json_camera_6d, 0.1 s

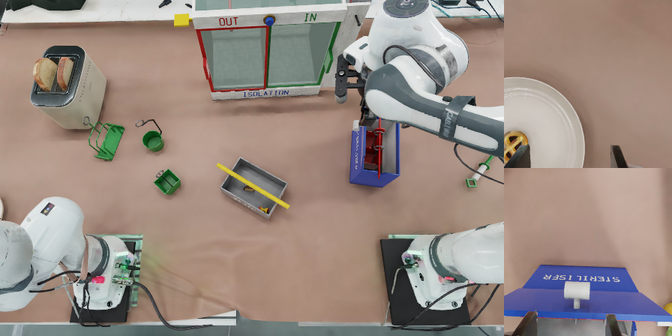R 308 -151 824, 15 35 92, 14 -93 33, 55. L -883 84 931, -13 1 99, 83 -55 11, 63. Camera 1037, -1 -33 -94
{"right": {"position": [0.308, -0.151, 0.824], "rotation": [-0.978, -0.082, 0.194, 0.144, -0.933, 0.330], "gripper": 0.055}, "left": {"position": [-0.883, 0.084, 0.931], "rotation": [-0.547, -0.835, -0.059, 0.827, -0.550, 0.115], "gripper": 0.063}}

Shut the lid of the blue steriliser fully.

{"right": {"position": [0.308, -0.151, 0.824], "rotation": [-0.977, -0.083, 0.195, 0.145, -0.933, 0.330], "gripper": 0.055}, "left": {"position": [-0.908, 0.121, 0.939], "rotation": [-0.547, -0.837, 0.001, 0.828, -0.541, 0.143], "gripper": 0.064}}
